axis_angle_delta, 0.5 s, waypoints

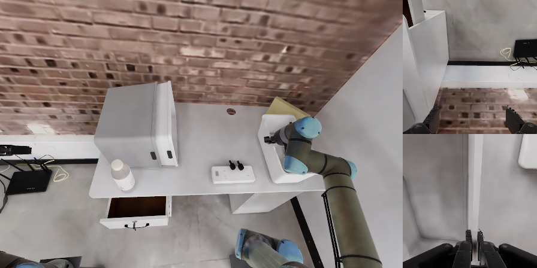R 473 -495 146, 42 -11 -90, 1 99 -12, 8. L 377 533 228, 49 0 -87, -1 100 -1, 88. Camera 0 -4 850, 58 -16 -80, -9 -99 13

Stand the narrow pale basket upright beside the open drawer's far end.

right position: 0.2 0.0 -0.7; rotation: 0.98 -0.04 0.19 3.1; gripper: 0.5
